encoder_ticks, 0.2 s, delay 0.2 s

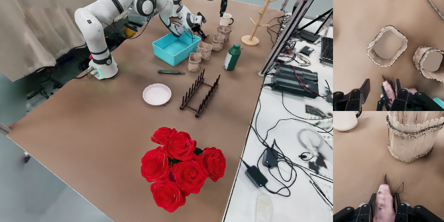R joints 62 69 -6 -64 -53 173 68, 434 252 18, 49 51 -71, 72 -70 -1, 34. L joints -36 11 12 -117 -3 127 -44, 531 297 204, 0 0 -100, 37 -93 0, 46. Camera 826 -1098 776, -30 50 -81, 87 49 -2
2754,2836,1981,1320,1440,4019,2821,34,1635,2168,2184,711,2018,3491,1549,46

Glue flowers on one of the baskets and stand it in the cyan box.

2748,2787,1995,1279,1444,4010,2803,0,1635,2168,2184,711,2018,3491,1549,36
